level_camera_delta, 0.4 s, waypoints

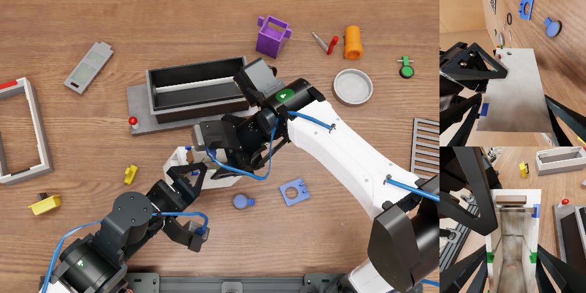R -6 738 209, -64 73 -26, -27 10 96, 56. L -48 732 174, 57 45 69, -43 87 -22, 92. Camera 895, 1 95 31, 100 -1 0

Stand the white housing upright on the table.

R500500500500500500459 L500502500499500501499
